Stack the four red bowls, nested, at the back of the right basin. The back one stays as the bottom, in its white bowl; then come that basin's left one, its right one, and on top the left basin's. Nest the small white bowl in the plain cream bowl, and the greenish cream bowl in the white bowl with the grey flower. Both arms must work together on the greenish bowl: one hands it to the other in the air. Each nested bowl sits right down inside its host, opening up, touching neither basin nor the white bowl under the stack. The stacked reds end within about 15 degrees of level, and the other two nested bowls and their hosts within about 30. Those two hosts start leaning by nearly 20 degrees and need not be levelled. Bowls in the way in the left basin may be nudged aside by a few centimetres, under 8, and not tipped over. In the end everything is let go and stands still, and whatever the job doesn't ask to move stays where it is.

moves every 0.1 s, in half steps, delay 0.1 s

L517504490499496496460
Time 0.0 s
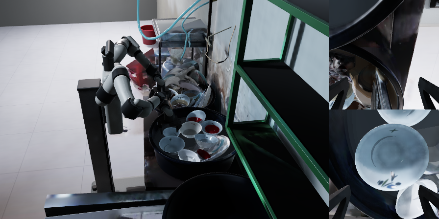C534 R507780588501600500599499516089e462692526 L494780676499600499401499487089e435693724

L534508474495496489460
L552516461494494485460
L558520455492492485464
L552516459492492487480e542532486
L550516458492492485494e538532485
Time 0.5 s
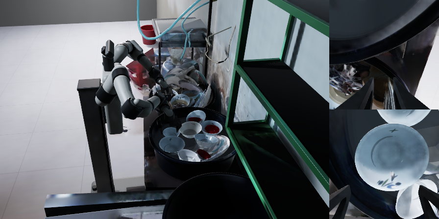C534 R507780588501600500599499516089e462692526 L504783670509599496402508481021e441701723

L560512460493490479500
L563512454491490479500
L555522453490488483500
L557522453491488481500
L553518455491490481500
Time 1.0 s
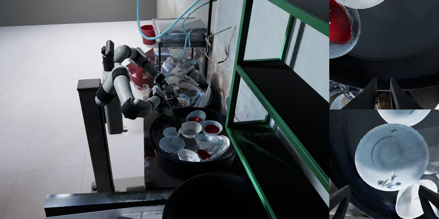C534 R507780588501600500599499516089e462692526 L519787662527596493408524471017e449713719

L550518458492492485500
L551518464494492485500
L549512468494492487500
L536508473495494491500e517526478
L526512483497496492500e510520483
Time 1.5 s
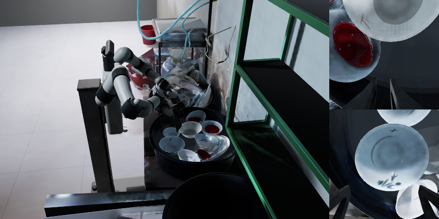C534 R507780588501600500599499516089e462692526 L531792654540591490413533463017e454726713

L520514487495498491500
L516514486495498493500
L515512490497498494500
L515504490497498494500
L515504490497498494500
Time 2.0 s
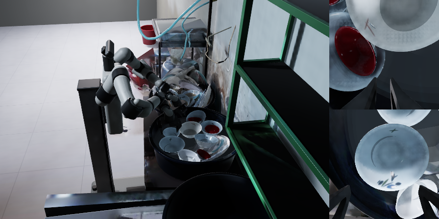C534 R507780588501600500599499516089e462692526 L534796653544589491416537460017e455730710

L513504492497498494500
L513504490497500494500
L513504492497500494500
L513502492
L509498493
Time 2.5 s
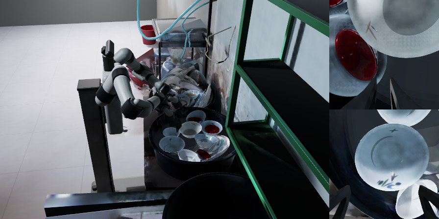C534 R507780588501600500599499516089e462692526 L535798652547588491418539458017e454733709

L509494493
L509494493
L509494493
L509494493
L504496497
hold
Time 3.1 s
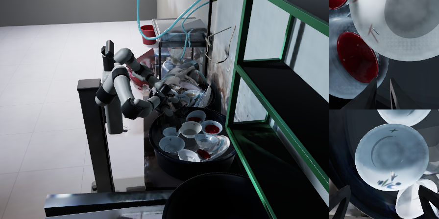C534 R507780588501600500599499516089e462692526 L536798651548587490418540458017e455733709

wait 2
L512504498
L527510498
L525516497
L515516496
Re503480508 L509514495
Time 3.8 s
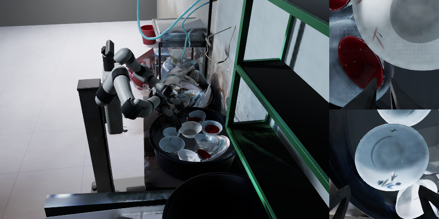C534 R507780588501600500599499516089e462692526 L540800651548587490419540458017e456735707

Re505476511 L506512497
R508494501 L504512497
R505496505 L504512497
R496504501 L502510498
R496504499 L500508498
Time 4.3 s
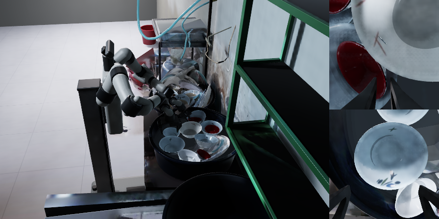C534 R507779588501600500599499516089e463690527 L542803651549587490419541458017e457736705

Re503484508 L500504498500500502483
Re503484508 L498504500500500502483
R506496501 L498502502500500502495
hold
hold
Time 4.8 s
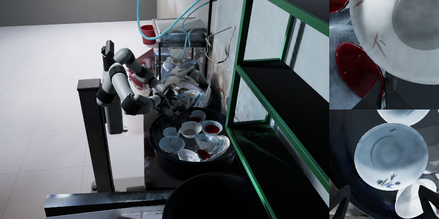C534 R507780588501600500599499516089e463688528 L543803650549587490419540458004e457736705

hold
R512500489500498500460 L497488506
R523500481500496500460 L499474508
R537500465500496498460 L501460508502506498497
R544498456500496498468 L505448507504512497497
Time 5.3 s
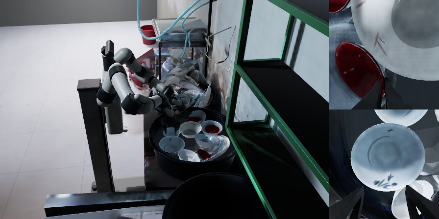C534 R509780588501600502598498519047e463687528 L542801651548587489418540458004e457734706

R556496447500494498483 L508436501509522495497
R554498447500492498495 L511428493511532493497
R536500460 L513444496509522493497
R531502462500496500500 L525458493509520493497
R540502459502490500500 L525468479511526495497
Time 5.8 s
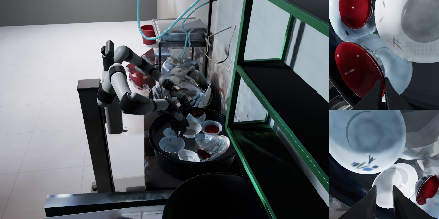C534 R522779578504600504597495525021e460686526 L545788650549586486414545476004e460722709

R543500453 L524474487509520495497
R537502452500494500500 L535474478507522491497
R542504455502488500500 L542486469511528493497
R540502455 L534490474509522495497
R536504458500496500500 L537490467507524495497
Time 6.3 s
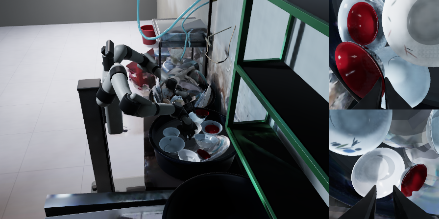C534 R534778568506600507594492532021e461686526 L552784646548586483413549498004e464716707

R541506463502490500500 L547498464511530493497
R535506464 L536498475509522495497
R522512475500496500500 L531502468507520495497
R518516486502492502500 L535510466507522495497
R523516477500496500500 L537510469507520495497
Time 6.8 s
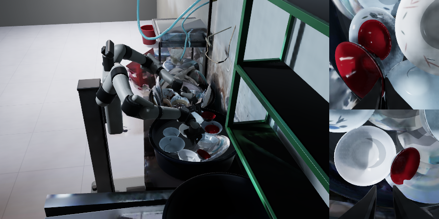C534 R542779561507599509592490537021e463689526 L562785639548585478417552519004e470716701

R512510483 L521502477504514497497
R504514497500496502500 L516504484504512497497
R504518501 L515510490504512497497
R502518498498496500500 L513514492503510496497
R500516498 L509510491502508498497
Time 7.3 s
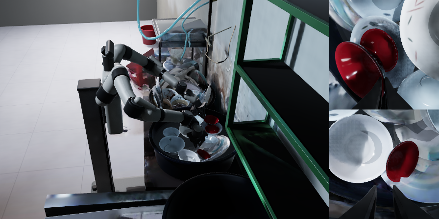C534 R546782559507599509591490539021e465692527 L566788635547585477421552532004e473717695

R500512498 L507510491502508498497
R503512496 L507506491501506496497
R502510498500498500500 L507506493500506498497
R502510498 L507506493500506498497
R504510499500498498500 L509506493501504496497
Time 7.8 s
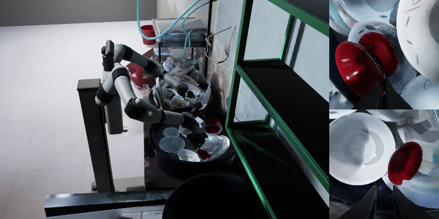C534 R546784559506599509591491540021e466693527 L567791634545586476423551538004e474718693

R504508499 L505502493
R500504498 L503500494
L504496497
L504496497
L504496497
L503494494
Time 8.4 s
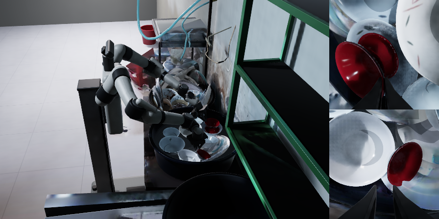C534 R546785559507599509591490541021e466694527 L568792634546586476424552539004e475719692

L503496496
hold
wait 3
R502514500 L502508500500502500497
R506526501 L504518499500504498497
R508540503 L504532501500504498497
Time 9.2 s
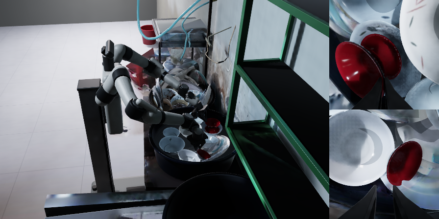C534 R546787558508599509591489541021e467695527 L569792633547585475425553540004e475719692

R509548507 L504542501500504498497
R507542507 L502538500
R503534508 L498534498
R503524506 L498526498
R505518505 L498522498
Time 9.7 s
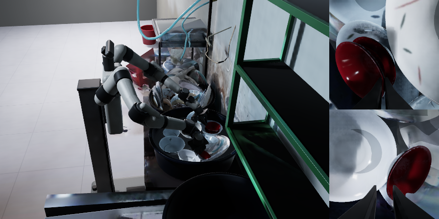C534 R548796559507599509591490541021e470701529 L570801633548584474427554542004e475723689

R504512503 L498516500
R502508502 L498512500
R502504502500500500479 L500508500500500500514
R502502502500500500479 L500504502500500500509
R502500502502500500491 L498502502500500500506
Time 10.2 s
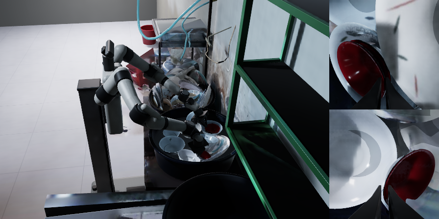C534 R548798560507599509590489542006e471702530 L570803633548584474427554542009e476725687

R499502494 L498504502
R501500494 L498504502
R501500494 L498504502
R503488496 L489488507
R504476497 L480474511
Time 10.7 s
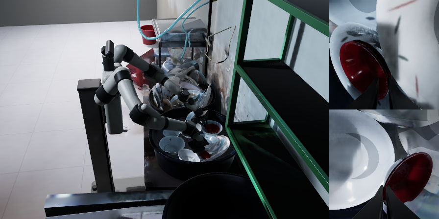C534 R548799561507599510590489542004e471702530 L570803633548584473428555542013e475724688

R508464499500498498497 L481462522502498502513
R510452501501496496497 L488456533504496503513
R513438512503492494497 L488440547504494503508
R511430526507486493497 L484428558504494503500
R515436538507484491497 L484446575506492501500
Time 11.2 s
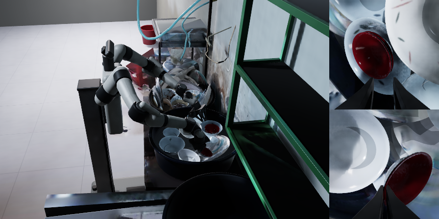C534 R550790560509599511589487545004e470699529 L565791637548584473427555541025e472718697

R517450541507484491497 L483472584506492501500
R514460548507484491497 L475490581505492505500
R510474534505490493497 L481498552503494504500
R514478542507488493497 L485494548
R521480555507486491497 L480496556502498502500
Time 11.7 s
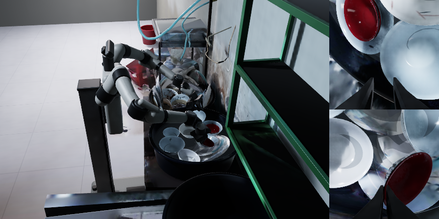C534 R553781567514598516583480552004e469696529 L562784654549585479425553539025e465709707

R525480572510482489497 L478500574502494502500
R515486551505486493497 L487502555502494502500
R520490547505488493497 L484502546
R523492556505486491497 L479500552502498502500
R527490572510484489497 L478500576504494503500
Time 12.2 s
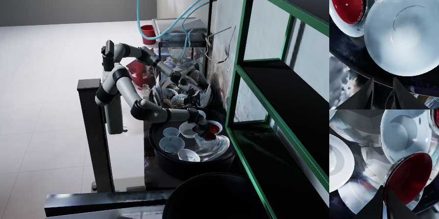C534 R558779578518596522576472559004e473698531 L558784667548585481424552539025e460706712

R515496554507488493497 L485500554
R514500548505490493497 L484500546
R519500555505486493497 L481498554500496500500
R523498570509484491497 L477500578502492500500
R515496556507488493497 L485500554
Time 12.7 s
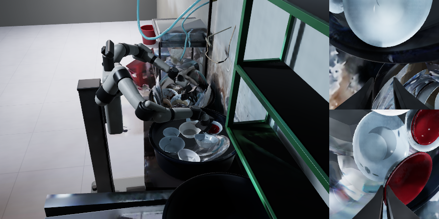C534 R563778590522593529568464564004e477702536 L554784682549586485422551537025e454703716

R513500552505488493497 L484502546502498502500
R519502555507486493497 L483502554500498502500
R523502572509484491497 L479502578502494502500
R511500554507488493497 L486502563502492502500
R511506554507488493497 L485502552502494502500
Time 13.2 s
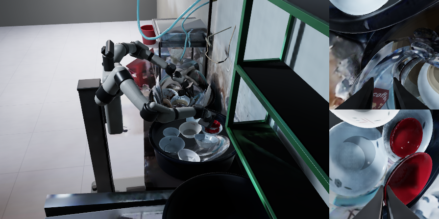C534 R568779603525590535559457569004e483707542 L550784696548587488421549536025e449700719

R519510557505486493497 L485504550
R518514561507486493497 L484504560500494502500
R507506555507488495497 L487504553502494500500
R505510539505490495497 L497512522
R508512529505490495497 L505518509500498502500
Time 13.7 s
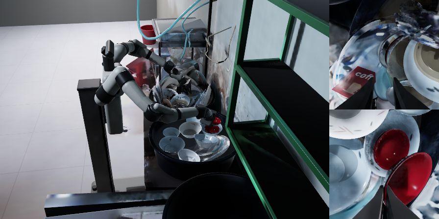C534 R572782612526588540551452572004e487713548 L547785708548587490420549534025e446698721

R506516529504492497497 L508520503
R502514529504492497497 L506516499
R501508526504492497497 L506514501
R501504520504494497497 L504514503502498500500
R502502518503496496497 L502512502
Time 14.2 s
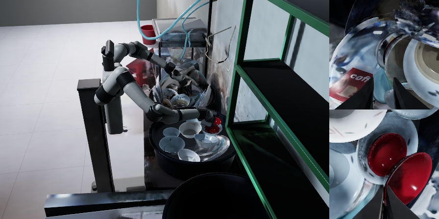C534 R573786616527586544546449573004e488716552 L548788709548587490419548534025e448701720

R502502518503496496497 L502510502
R502502518503496496497 L503510504
R502502518502494498497 L505510507
R500500516502494498497 L505506505
R500496514 L502502502
